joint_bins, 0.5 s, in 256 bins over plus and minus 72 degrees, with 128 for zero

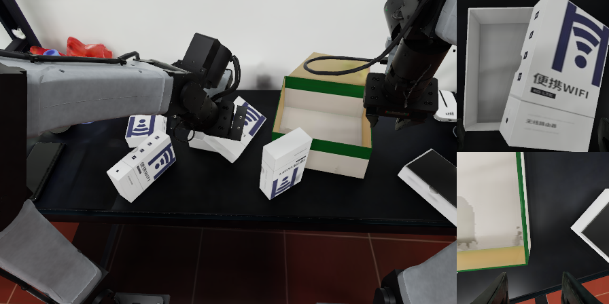R joints -1 90 78 -68 7 13, 314 -254 153, 18 -13 -97, -25 -97 8, 40. L joints -28 92 58 -24 -8 -13, 362 65 91, 54 -13 -83, -22 -97 1, 97. Camera -83 -2 555, 62 6 -78, 5 -100 -3

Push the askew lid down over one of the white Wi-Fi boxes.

128 128 128 128 128 128 103 127 129 129 127 127 129 255
